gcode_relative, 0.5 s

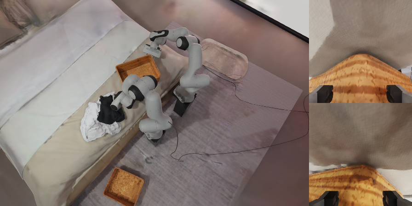R -474 -161 529, -34 73 -59, -86 -50 -12, 53. L -578 304 529, 25 -81 -53, 94 33 -7, 65. Camera 184 -469 2010, -24 26 -94, 74 67 0

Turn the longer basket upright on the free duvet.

T1 G91 G1 X5.0 Y-18.6 Z46.2 A-0.2 B0.2 C-0.3 S66.1
T2 G91 G1 X-5.1 Y18.0 Z45.7 A-0.1 B-0.2 C0.1 S67.3
